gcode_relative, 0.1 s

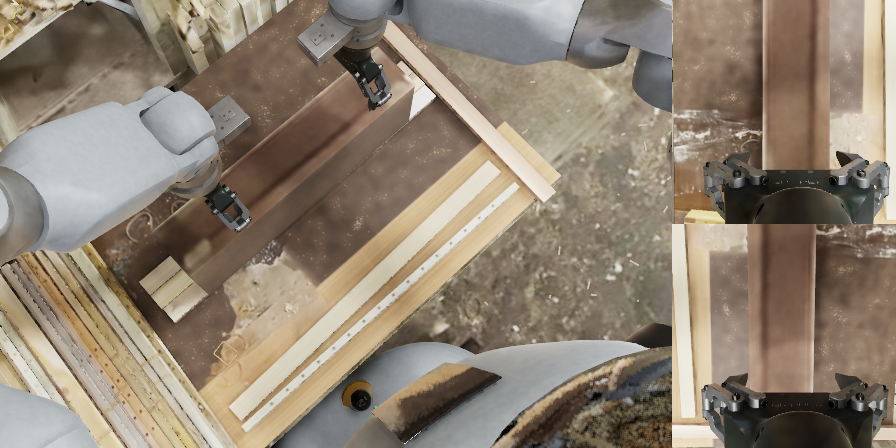R 516 -218 219, 4 4 -100, 98 17 4, 102. L 466 38 216, 4 -6 -100, -98 -17 -3, 102. Camera 113 60 1246, 22 -14 -97, -54 -84 0

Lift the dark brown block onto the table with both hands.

T1 G91 G1 X0.8 Y-0.5 Z-9.4
T2 G91 G1 X0.3 Y0.3 Z-8.7
